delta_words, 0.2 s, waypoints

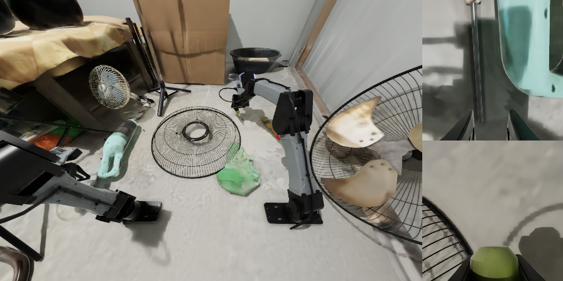R 147 468 658, -29 82 50, 96 23 18, 31. L -534 468 182, 9 97 23, 98 -13 16, 26. Camera 548, -1 78 62, 100 1 0

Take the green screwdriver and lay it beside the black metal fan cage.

R right 29 down 25 away 16 tipaway 2 tipright 8 close 31 L left 8 down 26 near 12 tipnear 2 ccw 1 tipleft 4 close 1
